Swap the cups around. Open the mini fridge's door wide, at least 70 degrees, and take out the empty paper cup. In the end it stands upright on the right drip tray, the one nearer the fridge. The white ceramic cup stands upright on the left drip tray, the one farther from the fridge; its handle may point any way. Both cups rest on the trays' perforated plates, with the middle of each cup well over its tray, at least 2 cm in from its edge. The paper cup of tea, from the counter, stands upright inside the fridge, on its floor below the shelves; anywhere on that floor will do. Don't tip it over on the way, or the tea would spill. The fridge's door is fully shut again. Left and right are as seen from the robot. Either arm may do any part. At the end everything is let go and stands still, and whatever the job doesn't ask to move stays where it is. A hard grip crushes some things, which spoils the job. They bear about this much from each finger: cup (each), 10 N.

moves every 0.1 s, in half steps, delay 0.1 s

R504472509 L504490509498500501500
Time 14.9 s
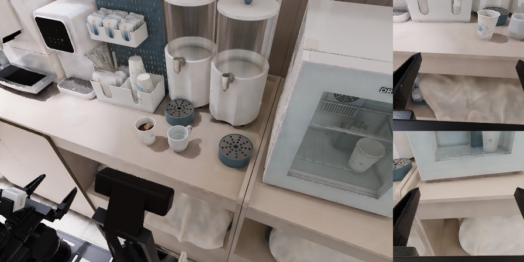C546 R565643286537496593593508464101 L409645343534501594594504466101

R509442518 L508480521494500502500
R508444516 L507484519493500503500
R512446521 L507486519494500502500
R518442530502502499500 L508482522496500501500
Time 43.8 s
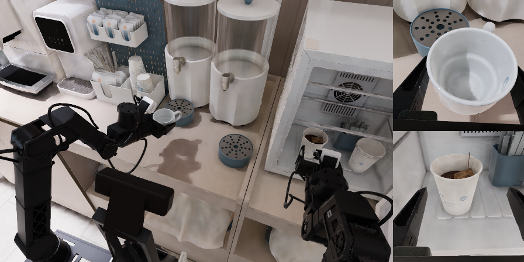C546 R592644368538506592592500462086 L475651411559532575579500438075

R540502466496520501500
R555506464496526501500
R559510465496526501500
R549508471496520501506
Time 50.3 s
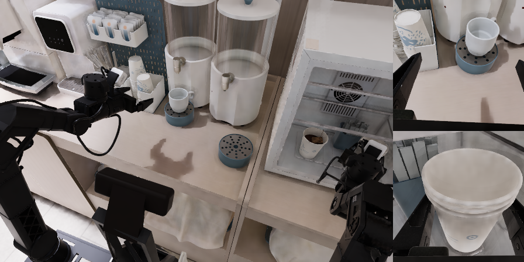C546 R632649374567508574574500433065 L455627417551529581584501446100

R499496498 L486494480496494501500
R499496498 L487500483494494502500
L491502486494496502500
L493500488
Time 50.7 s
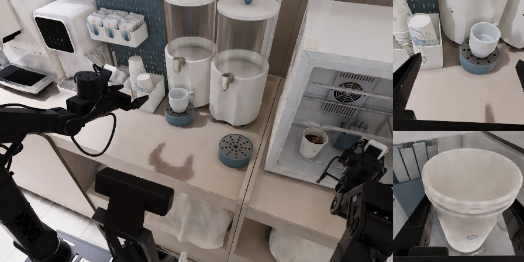C546 R632648374567508574574500433065 L452623414548529583587501450100

L494502489496496501500
L492498490
L494498489498496501500
L495502491
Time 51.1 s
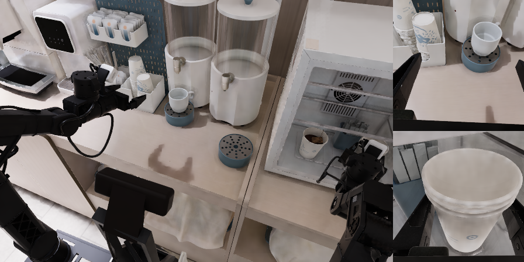C546 R632648374567507574574500433065 L450621412545529584588501453100

L500508494
L500514496
L501514497
L501512497
L501512497
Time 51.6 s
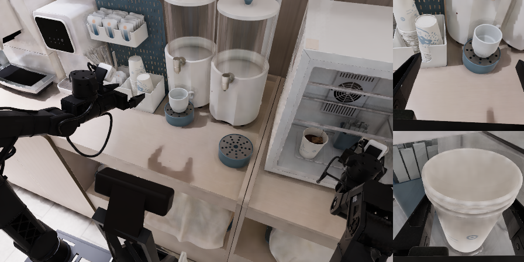C546 R632648374567508574574500433065 L450621412545529585588501453100

L501510497
L502508499
L500506500
hold
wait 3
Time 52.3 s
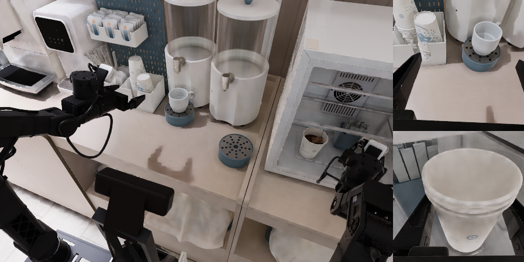C546 R632648374567508574574500433065 L450621411545530584588500453100

R490496491
R483494483500498500500
R468486465500496500500
R454484451500494500500
R457486459500494500500
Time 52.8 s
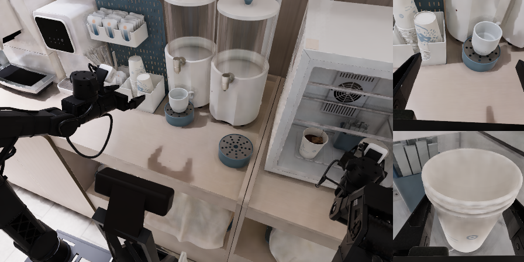C546 R629647369567507574574500433065 L450621411545530584588500453100

R451488465498492501500
R440488467498490501500
R437486468498490501500
R433484476500488500500
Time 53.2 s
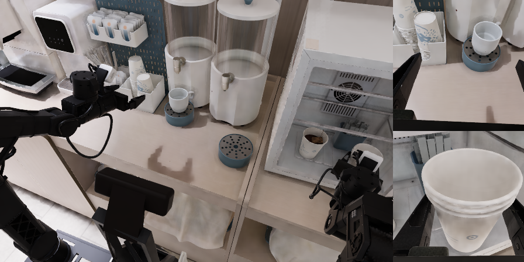C546 R617643361562508578578500438065 L450621411545530584588500453100

R429486482498486501500
R422488485496484501500
R447490490498488501500
R448494494498488501500
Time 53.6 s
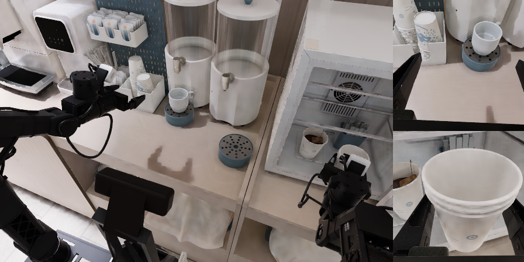C546 R604640358555508583584500445065 L450621411545530584588500453100

R438494495498486501500
R419492496496482501500
R443490496498486501500
R446494499498486501500
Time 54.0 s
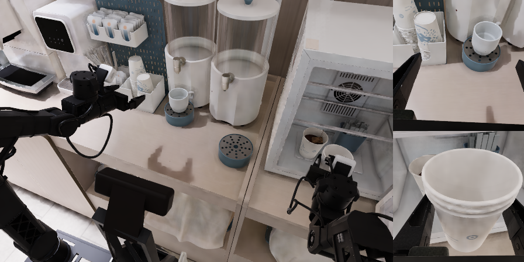C546 R594639357547510588588500453065 L450621411545530584588500453100

R436496501498482501500
R418496503498478501500
R443496502500486500500
R445498506500484500500
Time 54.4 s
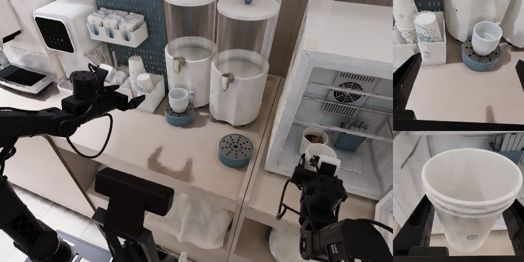C546 R582637357537510592593500463065 L450621411545530584588500453100

R434500508500480500500
R421498511500476500500
R443500507498484501500
R445498512498484501500
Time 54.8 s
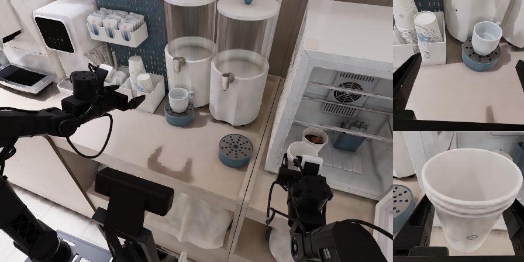C546 R570637359526511596597500474065 L450621411545530584588500453100

R434498518500480500500
R421496523502478499500
R448498515500486500500
R451500523500486500500
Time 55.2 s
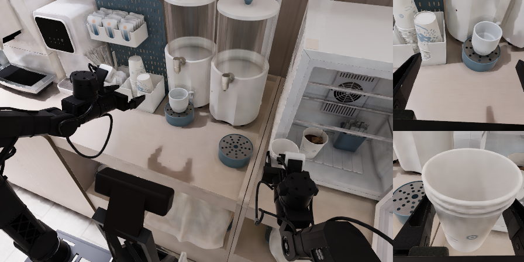C546 R558637361514510598599500486065 L450621411545530584588500453100

R442500533500484500500
R427502538500480500500
R450502525498486501500
R454502530498488501500
